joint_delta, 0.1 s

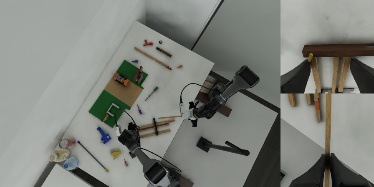R joints 74 73 -34 -12 44 45, 92 -96 76, 19 13 -97, 58 -82 0, 7. L joints -17 113 -70 -16 59 -51, 305 152 22, -17 -17 -97, 68 -74 1, 65. Camera 291 131 1440, 8 -14 -99, -86 -50 0

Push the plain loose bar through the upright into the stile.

R571521497472484548493 L500500500500500500460
